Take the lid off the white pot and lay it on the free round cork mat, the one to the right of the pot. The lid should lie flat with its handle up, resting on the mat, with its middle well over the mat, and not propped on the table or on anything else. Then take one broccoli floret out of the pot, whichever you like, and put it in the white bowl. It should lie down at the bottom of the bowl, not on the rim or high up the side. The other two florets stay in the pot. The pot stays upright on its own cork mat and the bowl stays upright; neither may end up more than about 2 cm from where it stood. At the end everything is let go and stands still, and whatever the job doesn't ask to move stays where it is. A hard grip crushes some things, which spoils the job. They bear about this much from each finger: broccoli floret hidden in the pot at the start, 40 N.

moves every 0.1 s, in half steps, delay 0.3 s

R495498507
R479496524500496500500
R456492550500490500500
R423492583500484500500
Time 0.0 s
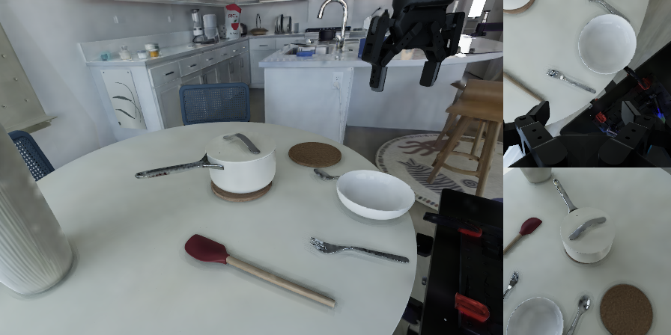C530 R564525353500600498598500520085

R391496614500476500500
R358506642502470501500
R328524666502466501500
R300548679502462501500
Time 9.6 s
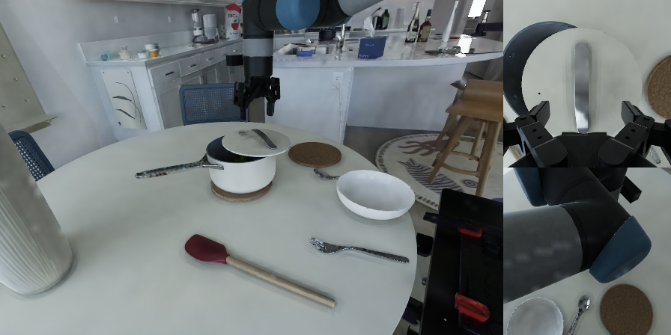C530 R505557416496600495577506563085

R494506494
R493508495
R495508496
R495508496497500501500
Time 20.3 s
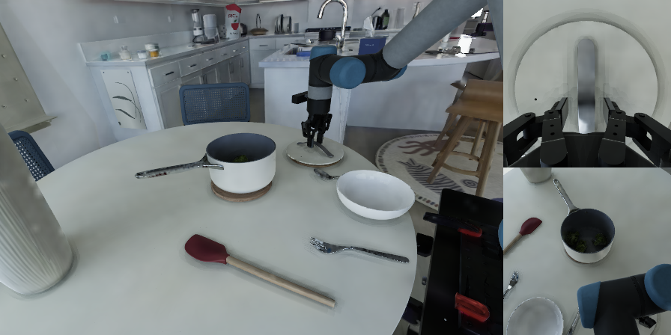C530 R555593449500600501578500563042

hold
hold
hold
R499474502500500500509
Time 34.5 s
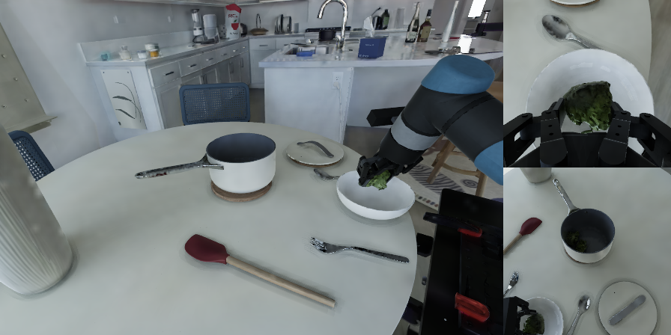C530 R574585375493590542599500515047

R501544498
R501538498
R501530498
R501522498
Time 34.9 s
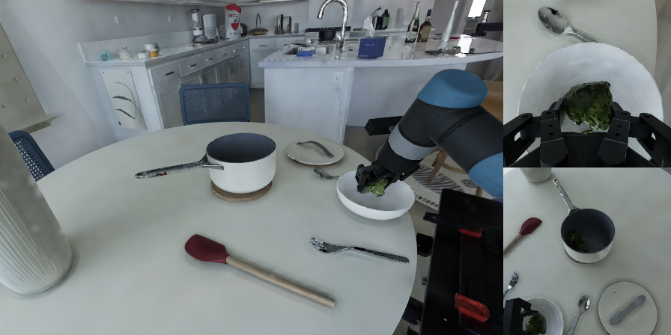C530 R574591375493590542599500515046

R501516498
R501512498498500499522
R501508498498500499522
R500506500498500499522
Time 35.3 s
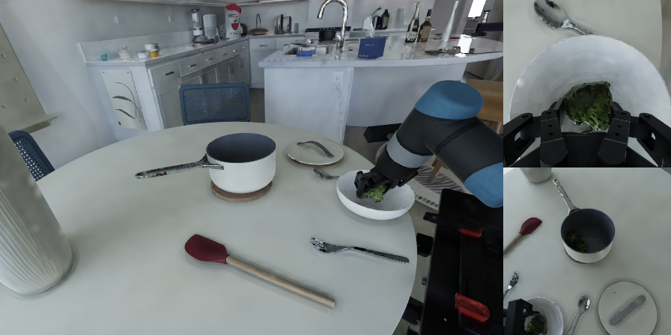C530 R574594375493590542599500515046

R500504500498500499522
R500502500500500500522
R500502500500500500508
hold
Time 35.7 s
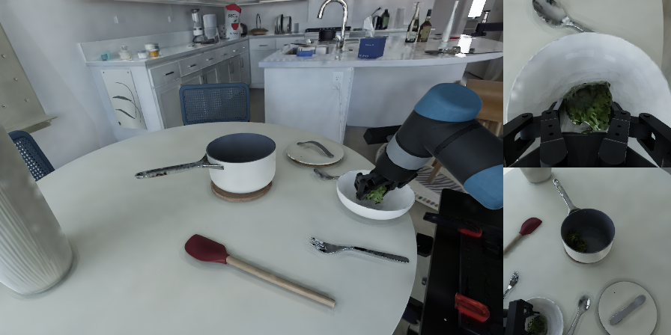C530 R574595375493591542599500515053

hold
hold
hold
hold
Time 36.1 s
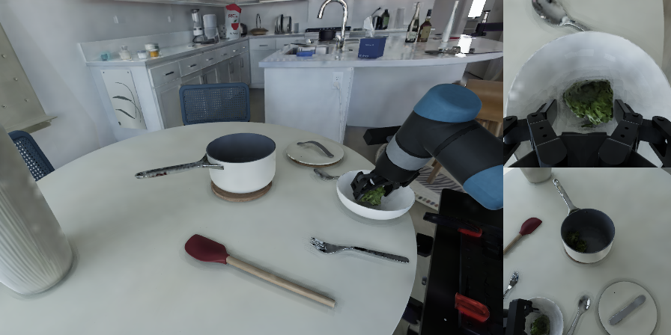C530 R574596375493591542599500515068

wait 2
R501482492
R502464484
R504428472
R505400462
R507380464
R504368470
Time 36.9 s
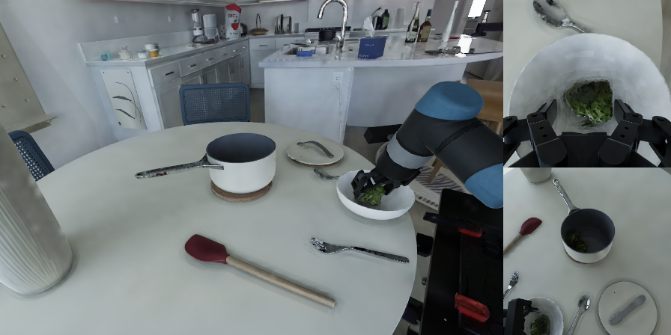C530 R574594375493590542599500515068

R504376476
R502386482
R501412485
R501432490
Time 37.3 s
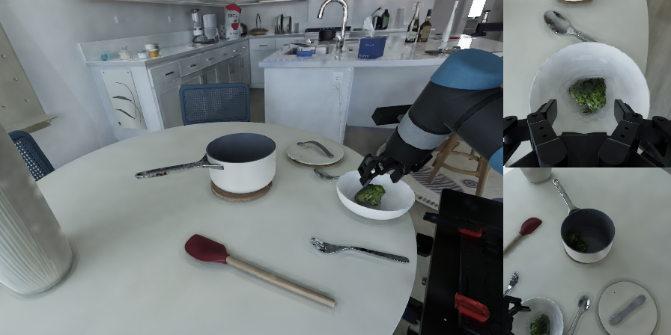C530 R575581371493591542599500515068

R500456494
R499472497
R498484499
R498490499
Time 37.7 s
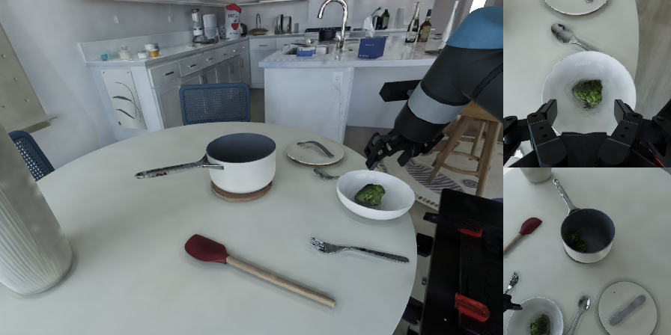C530 R575570369493591542599500515068

R498494499
R498496499
hold
hold
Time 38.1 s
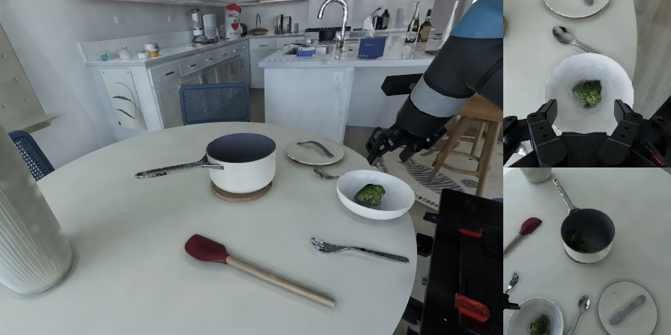C530 R575567369493591542599500515068

hold
hold
hold
hold
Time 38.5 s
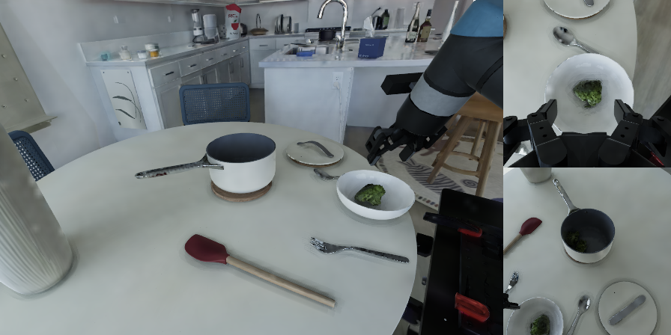C530 R575567369493591542599500515068

hold
hold
hold
hold
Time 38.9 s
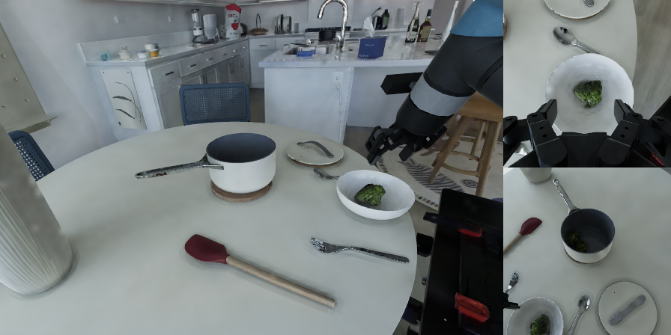C530 R575567369493591542599500515068

hold
hold
hold
hold
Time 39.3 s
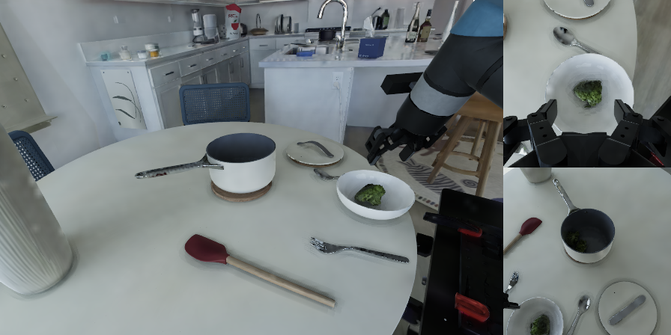C530 R575567369493591542599500515068

hold
